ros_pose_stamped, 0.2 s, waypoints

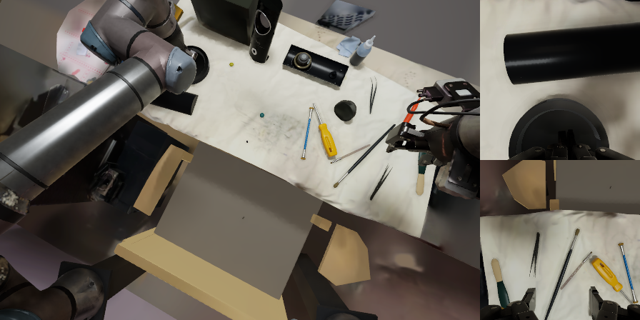R 494 -400 495, 0 0 -100, 31 95 0, 64. L 734 174 327, 0 0 -100, 28 96 0, 3. Camera 380 -100 1000, 11 9 -99, 13 -99 -7
right_pose: {position: {x: 0.4940, y: -0.3998, z: 0.4946}, orientation: {x: 0.155, y: 0.988, z: -0.002, w: 0.001}}
right_gripper: {position: 0.0637}
left_pose: {position: {x: 0.7338, y: 0.1741, z: 0.3273}, orientation: {x: -0.142, y: -0.990, z: -0.001, w: 0.001}}
left_gripper: {position: 0.0033}

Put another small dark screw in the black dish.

right_pose: {position: {x: 0.4933, y: -0.4007, z: 0.4950}, orientation: {x: 0.155, y: 0.988, z: -0.001, w: 0.002}}
left_pose: {position: {x: 0.7326, y: 0.1739, z: 0.3248}, orientation: {x: -0.144, y: -0.990, z: -0.001, w: 0.004}}
left_gripper: {position: 0.0177}
